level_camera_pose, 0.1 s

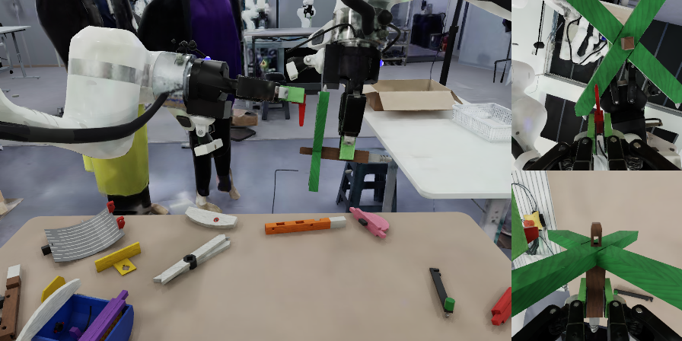R 144 248 575, -12 93 -35, 13 37 92, 21. L 60 153 580, 98 11 -18, 14 29 95, 10. Camera 567, -1 44 90, 100 2 0
R536562394488593465513537592021 L515538395598511482514529595010

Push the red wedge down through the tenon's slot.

R536562394488593465513537592000 L517538395598509484513532594000
